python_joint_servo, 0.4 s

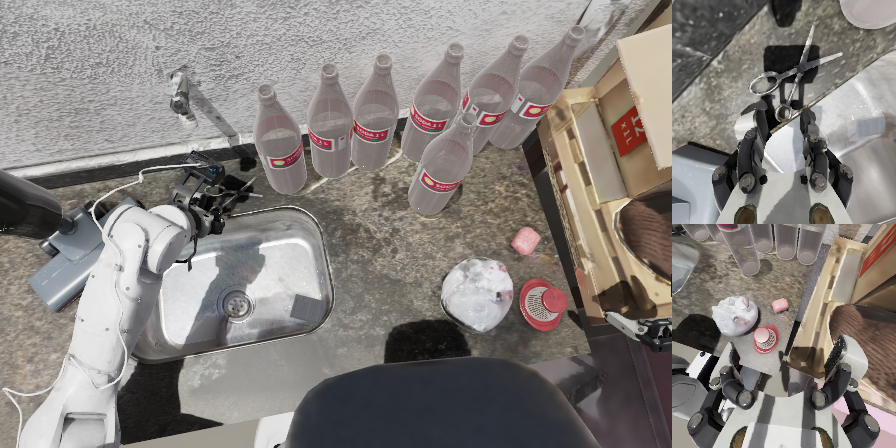R joints -125 -62 168 -131 4 -38 80, 252 -445 344, 76 31 -57, 39 -92 1, 120. L joints 54 -52 -62 -94 45 -9 -70, 516 247 166, 45 -23 -86, -53 -84 -6, 42. Camera 190 30 1053, 30 -3 -95, -10 -99 0
right.servo_j([-2.176, -1.077, 2.930, -2.279, 0.065, -0.669, 1.401])
right.gripper.move(0.120)
left.servo_j([0.944, -0.910, -1.089, -1.642, 0.785, -0.152, -1.229])
left.gripper.move(0.042)

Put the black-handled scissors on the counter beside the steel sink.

left.servo_j([0.922, -0.889, -1.049, -1.637, 0.760, -0.133, -1.211])
